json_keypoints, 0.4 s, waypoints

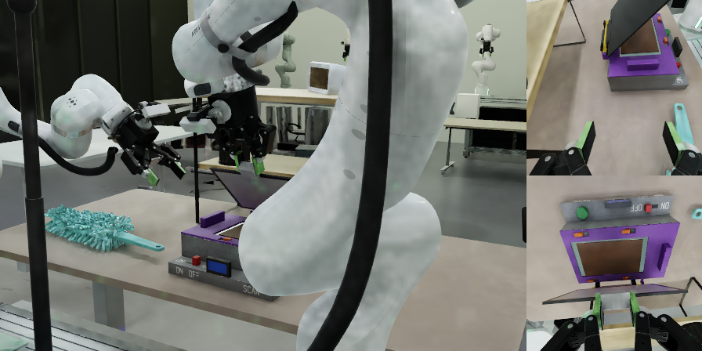R 323 -89 226, 30 -2 -95, 7 100 0, 37. L 415 179 148, -5 -78 -62, -100 7 0, 86. Camera -639 -652 458, 85 47 -22, 49 -87 0
{"right": {"points": [286.7, -86.7, 340.0, 321.1, -117.3, 225.5, 325.0, -60.2, 225.7]}, "left": {"points": [421.6, 273.1, 222.4, 362.1, 182.4, 148.5, 468.2, 175.5, 148.1]}}

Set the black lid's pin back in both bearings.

{"right": {"points": [188.9, -80.3, 230.8, 273.9, -95.6, 146.8, 275.2, -75.6, 146.9]}, "left": {"points": [421.5, 273.1, 222.3, 361.9, 182.3, 148.6, 468.1, 175.3, 148.1]}}
